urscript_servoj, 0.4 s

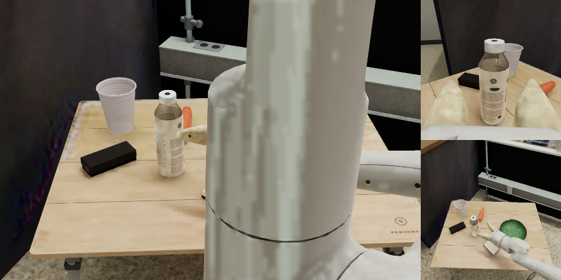R joints -49 75 83 101 -131 2 -123, 551 39 158, 64 75 -17, 76 -65 1, 100. Camera -379 105 737, 83 -8 -55, -10 -99 0
servoj([-0.8561, 1.3078, 1.4532, 1.7653, -2.2949, 0.0299, -2.1506])
rq_move(85)

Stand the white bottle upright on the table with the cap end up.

servoj([-0.8627, 1.3003, 1.4527, 1.7688, -2.2918, 0.0279, -2.1487])
